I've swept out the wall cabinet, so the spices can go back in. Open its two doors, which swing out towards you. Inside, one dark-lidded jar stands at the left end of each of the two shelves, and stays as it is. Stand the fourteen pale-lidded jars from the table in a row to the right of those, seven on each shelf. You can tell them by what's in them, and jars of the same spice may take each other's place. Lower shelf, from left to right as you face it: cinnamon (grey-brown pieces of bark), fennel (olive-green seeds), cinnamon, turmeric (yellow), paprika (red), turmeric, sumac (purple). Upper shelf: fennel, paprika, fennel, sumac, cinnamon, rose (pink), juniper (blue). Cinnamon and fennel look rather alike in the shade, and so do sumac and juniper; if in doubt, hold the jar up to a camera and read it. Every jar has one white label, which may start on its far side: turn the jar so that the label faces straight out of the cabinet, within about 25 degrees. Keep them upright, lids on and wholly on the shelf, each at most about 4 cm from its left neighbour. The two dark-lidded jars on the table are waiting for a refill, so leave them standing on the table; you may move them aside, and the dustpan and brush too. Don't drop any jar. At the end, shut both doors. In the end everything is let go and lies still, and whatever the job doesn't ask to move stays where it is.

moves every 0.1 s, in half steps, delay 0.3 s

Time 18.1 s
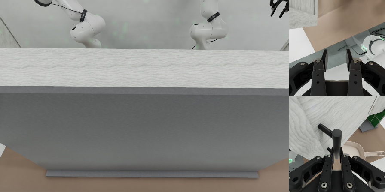C552 R338632422571565474465500406016e350611539 L663608459498599489408503539036e618595559

R506496492 L347538423524478506500
R506496492 L351538413526478508500
R506496492 L351534407526478508500
R506496492 L353528403526480510500
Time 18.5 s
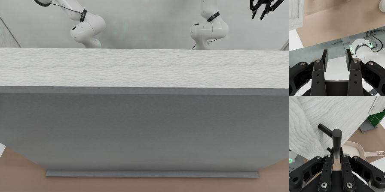C552 R338632422571565474465500406016e350611539 L634608452505600497403506525036e611593556

R506496492 L351526401526480510500
R506496492 L351526401524482510500
R506496492 L351530399522482510500
R506496492 L351534399520484512500
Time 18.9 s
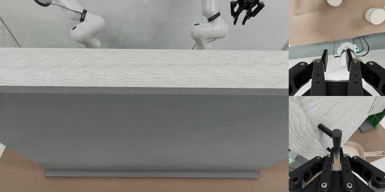C552 R338632422571565474465500406016e350611539 L610610442506600504401506516036e608588546

R506496492 L349540399518484512500
R506496492 L349544397514486512500
R506496492 L347550393508488512500
R506496492 L345554391506490514500
